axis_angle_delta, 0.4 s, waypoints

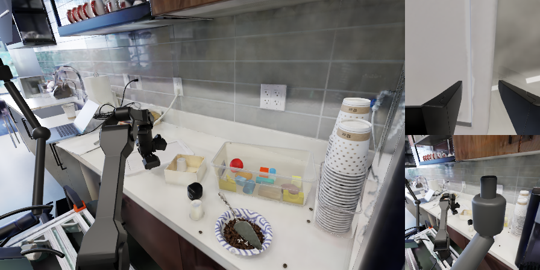R 364 393 29, 8 23 -97, -37 -90 -24, 42. Camera -52 -325 493, 68 62 -40, 66 -75 -6

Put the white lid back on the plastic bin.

position: 0.0 0.0 -1.3; rotation: 0.23 0.21 -0.95 0.3; gripper: 4.2
